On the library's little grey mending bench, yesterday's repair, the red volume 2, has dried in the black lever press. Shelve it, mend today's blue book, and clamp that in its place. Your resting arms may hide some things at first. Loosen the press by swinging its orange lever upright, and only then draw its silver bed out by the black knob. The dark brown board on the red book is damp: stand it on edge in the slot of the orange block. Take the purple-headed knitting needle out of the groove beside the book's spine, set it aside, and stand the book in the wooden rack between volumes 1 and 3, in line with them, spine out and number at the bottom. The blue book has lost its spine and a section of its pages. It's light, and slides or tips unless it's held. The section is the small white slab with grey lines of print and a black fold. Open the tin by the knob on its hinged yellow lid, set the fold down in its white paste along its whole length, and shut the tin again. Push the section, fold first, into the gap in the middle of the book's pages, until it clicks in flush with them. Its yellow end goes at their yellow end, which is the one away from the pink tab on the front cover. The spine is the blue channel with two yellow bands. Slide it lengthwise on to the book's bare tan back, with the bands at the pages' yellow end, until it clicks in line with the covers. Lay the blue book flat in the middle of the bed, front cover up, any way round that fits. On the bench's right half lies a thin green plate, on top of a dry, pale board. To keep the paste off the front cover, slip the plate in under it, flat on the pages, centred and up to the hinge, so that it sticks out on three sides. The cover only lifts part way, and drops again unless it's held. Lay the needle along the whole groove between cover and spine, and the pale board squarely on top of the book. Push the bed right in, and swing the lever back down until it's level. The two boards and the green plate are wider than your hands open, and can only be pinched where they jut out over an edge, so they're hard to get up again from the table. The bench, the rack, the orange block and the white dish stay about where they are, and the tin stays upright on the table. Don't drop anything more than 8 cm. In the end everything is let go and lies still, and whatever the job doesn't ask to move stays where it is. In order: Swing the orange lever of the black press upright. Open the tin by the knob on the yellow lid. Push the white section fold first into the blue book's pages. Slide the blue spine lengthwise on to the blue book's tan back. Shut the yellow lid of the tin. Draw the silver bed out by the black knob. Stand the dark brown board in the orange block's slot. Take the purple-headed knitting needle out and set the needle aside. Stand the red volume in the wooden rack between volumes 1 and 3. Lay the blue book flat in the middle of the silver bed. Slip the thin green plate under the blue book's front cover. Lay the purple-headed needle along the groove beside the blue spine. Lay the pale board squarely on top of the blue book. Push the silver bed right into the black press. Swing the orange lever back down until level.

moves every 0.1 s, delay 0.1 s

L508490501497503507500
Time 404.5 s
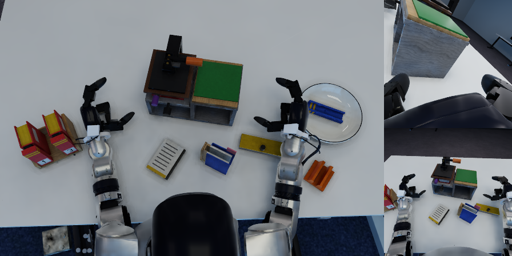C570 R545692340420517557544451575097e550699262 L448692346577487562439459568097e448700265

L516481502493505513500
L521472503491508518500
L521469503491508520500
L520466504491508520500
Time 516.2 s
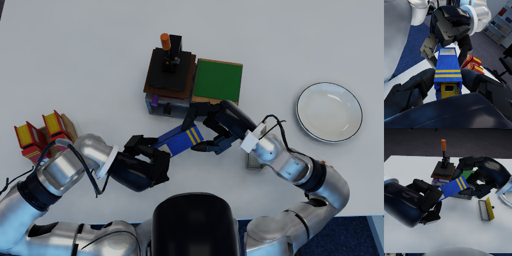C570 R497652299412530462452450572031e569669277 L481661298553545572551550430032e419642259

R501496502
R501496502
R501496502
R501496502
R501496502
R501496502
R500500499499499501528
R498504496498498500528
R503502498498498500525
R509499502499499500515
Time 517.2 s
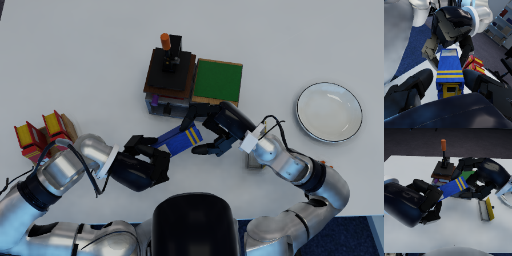C570 R497653299413529460451451572041e569669276 L481661298553545572551551431032e419642259

R518494507500500500511
R524490511501502500508
R523479511507505504506
R520469509513507508505
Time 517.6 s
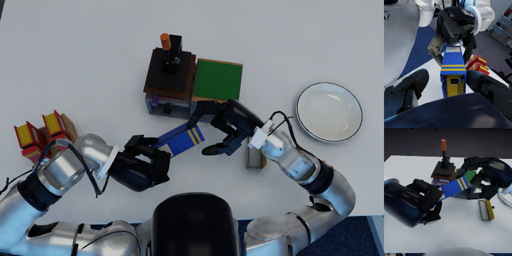C570 R502652300414529458449452571049e571668273 L481661298554544572551551431032e419642259

R518463506517508510505 L504502503494499495490
R519461504518509510505 L509504508490498488490
R521460502519509510500 L513504511486497483490
R522460500520509510500 L513503511486496482490
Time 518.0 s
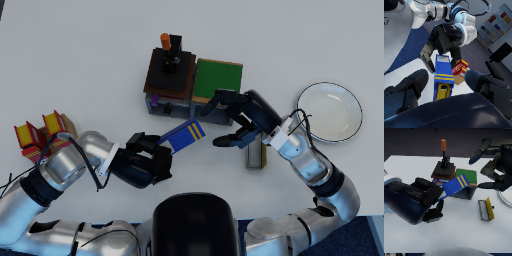C570 R508641301409526469459436565050e572667271 L483662300555545570557541429032e419643261

R520464499518509509500 L514501511486496482490
R518469498516508508500 L514501511485496482490
R512480499510506505500 L514500511486496481490
R507489501506504503500 L513500511486496481490
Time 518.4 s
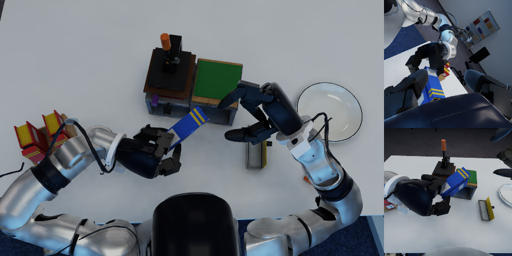C570 R513631300405521480471421554050e573667269 L487663305561544566567515427032e419648267

R504496503502503502500 L514499510486496481490
R503497504502503501500 L514498510486497481490
R503497504501503501500 L514498509486497481490
R503498503501503501500 L514497508487497481490
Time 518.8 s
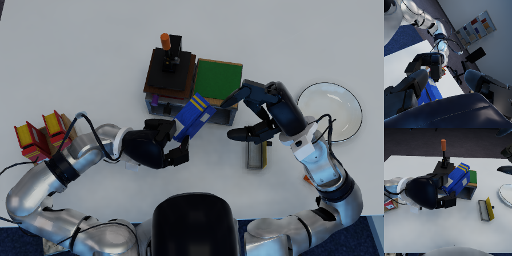C570 R514630300404521481472420552050e573667269 L492664309567541562572487431032e420654272

R503498503 L514497508487497481490
R503498503 L514497508487497481490
R502498503 L513497509487497481490
R502498503 L513496509487497482490
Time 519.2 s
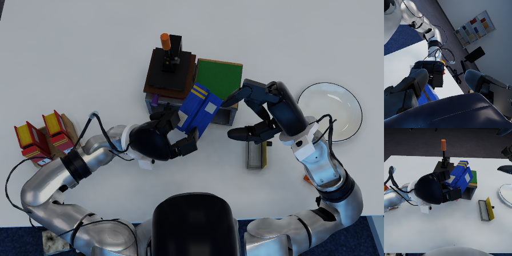C570 R514630300404521482473419552050e573667269 L496665314572535560569460440032e423662276

R502498503 L513496509487497482490
R502499503 L513496508487497481490
R502499503 L513496508487497481490
R502499503 L513496508488497481490
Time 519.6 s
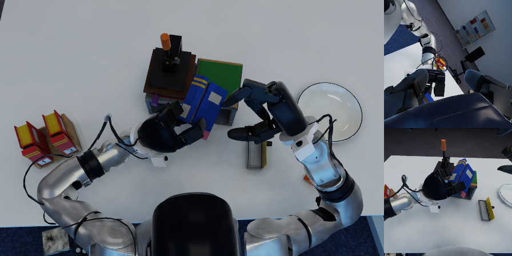C570 R514630300404521482473419552050e573667269 L500666318575529559561436453032e427670279

R502499503 L513496508488497481490
R502499503 L513496508488497481490
R502499503 L513496508488497481490
R502499502 L513496508488497481490e523524501
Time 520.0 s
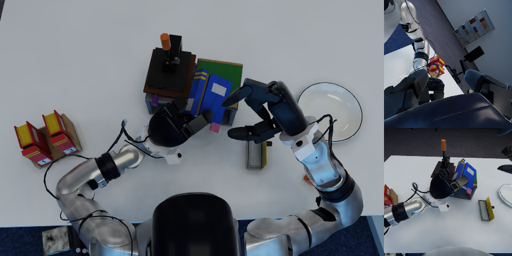C570 R514629300404520483474419552050e573667269 L505667323577523559548418469032e433678281

R501499501 L513496507488497481490e524524500
L513494508489497481490
L513495508489497481490
L513496506490498481490
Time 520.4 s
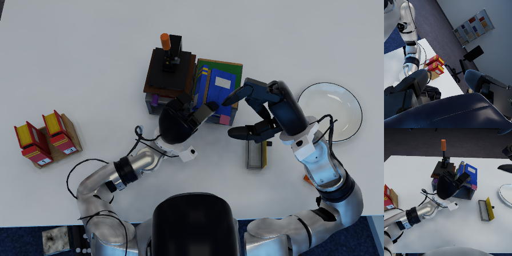C570 R514629301403520483474419552050e573667269 L509669327578516561530405487032e442686281

L508495503494499486490
L507495501496499489490
L508494499497500490490
L509494499497500489490
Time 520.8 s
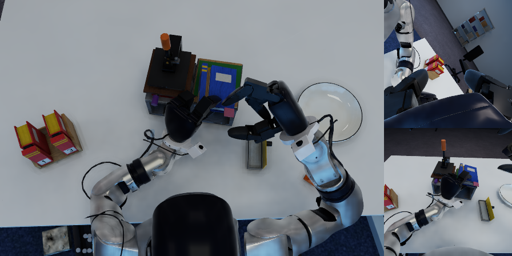C570 R514629301403520484474419552050e573667269 L511671331577512563516401500032e448690281

L507493498499501491490
L506495497500501492490
L506496496500502493490
L507497495500502493490
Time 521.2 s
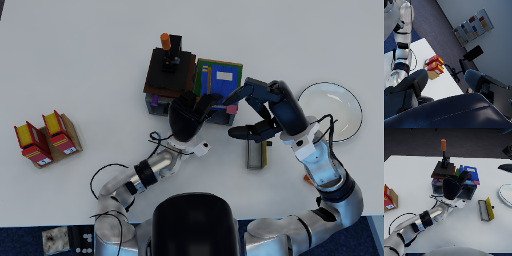C570 R514629301403520484474419552050e573667269 L513673332576509565508400505032e452692280

L506494494501502494490
L505491493502503496490
L505490493503503497490
L505490492503503497490
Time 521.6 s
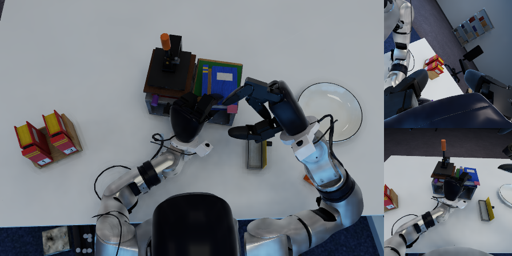C570 R514629301403520484474419552050e573667269 L513674333575508565505400508032e454692280

L505490492503503497490
L505490492503503497490
L505490492503503497490
L505490492503503497490
L505490492503503497490
L505490492503503497490
L504491493503503498490
L503493495503503499490
L502496497
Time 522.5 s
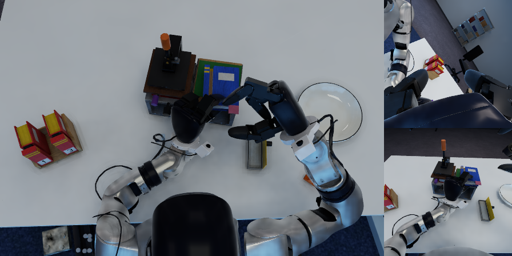C570 R514629301403520484474419553050e573667269 L514673332576506564503400507032e454692280

L501496498
L501497498
L501497499
L501497499
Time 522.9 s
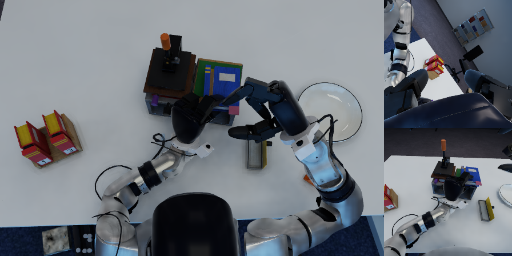C570 R514629301403520484474419553050e573667269 L514672332577506563502400506032e454692280

L501497499
L501497499
L501497499
L501498499
L501498499
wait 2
L501496492501507500490
L502493485501515499490
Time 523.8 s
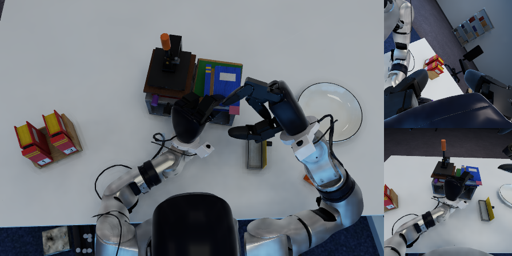C570 R514629301403520484474419553050e573667269 L514672331578505563503400505032e453692280

L503493479501520499490
L504495477500522499490
R504509509493498499500 L502496475500523500490
R507518518486496498500 L500496473499523500490
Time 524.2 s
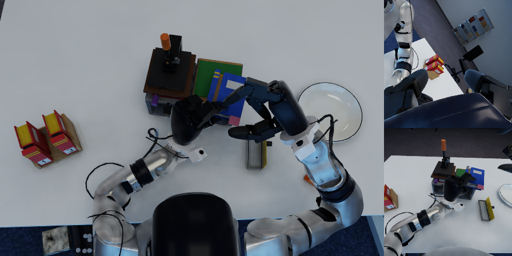C570 R514629301403520484474419553050e573667269 L515670324589504544504400501032e449690281

R510524526480494497500 L496495471498522500490
R510526529479494496500 L494494470498522500490
R511527529481495495480 L493494474498519499490
R511530529483496494480 L493495477498517499490
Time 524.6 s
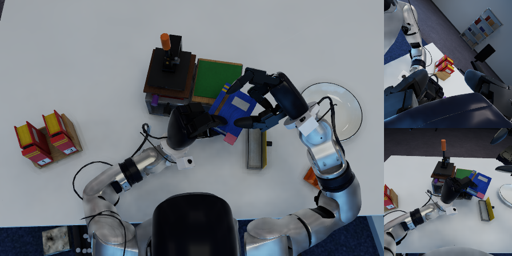C570 R518636309406520474467433567050e572667271 L514669314598505520505400501032e443688281

R509526524487497494486 L494496484498512499490
R508527522488497494472 L495496489498509499490
R507531522488498493477 L497496493498506499490
R507532522489498493484 L497497495499505499490
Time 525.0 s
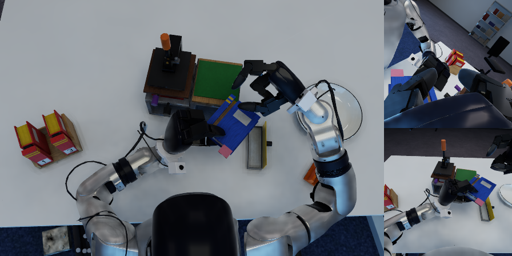C570 R521645318408521467461449577024e571667274 L513668308600505505505400501032e440686280

R507534521489499493482 L498498497499503499490
R506534519489499493486 L498499500
R504532516489499493494 L498499503
R502521510493499495500 L498499503
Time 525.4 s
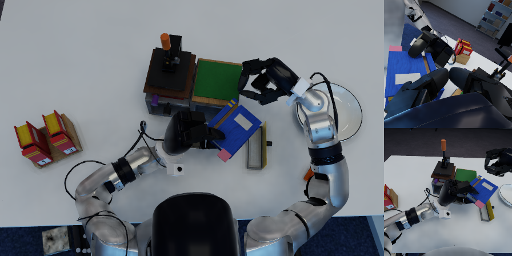C570 R524656326410523464458464583000e568668278 L513667306600505501505400500032e440686280

R500517507494499496500 L498499504
R499515505495498497500 L498499504
R498514505495498498500 L498499504
R498512504496498498500 L498500504
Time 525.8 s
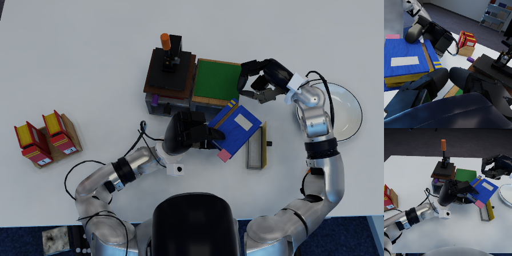C570 R525663329410523462457474586000e567669280 L513667306600505501505400500032e440686280

R498509503497498498500 L498499504
R497505501498498498500 L498499503
R496504500498498499500 L498499503
R495504499498498499500 L499499502
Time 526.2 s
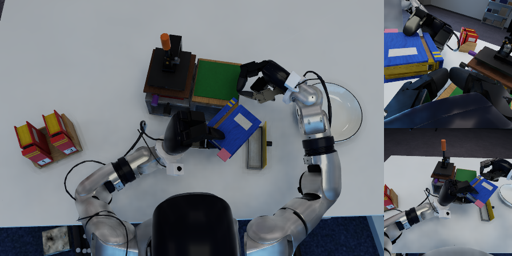C570 R526667331411523461456480588000e566669281 L513667306600505501505400501032e440685280

R494505499498498499500 L499499502
R494505498498497499500 L499499502
R495503498 L499499502
R496500498 L499499502
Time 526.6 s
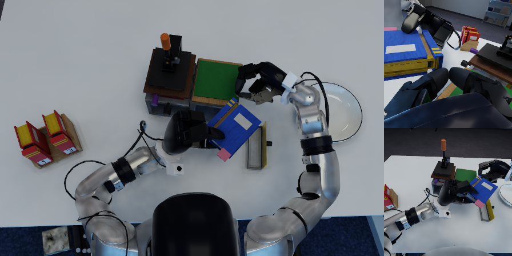C570 R525669331411522460456483588000e565670281 L513667306600505501505400501032e440685280

R496498498 L499499502
R496498498 L499499502
R496498498 L499499502
R496498498 L499499502
R496498498 L499499502
R496498498 L499499501
R496497499
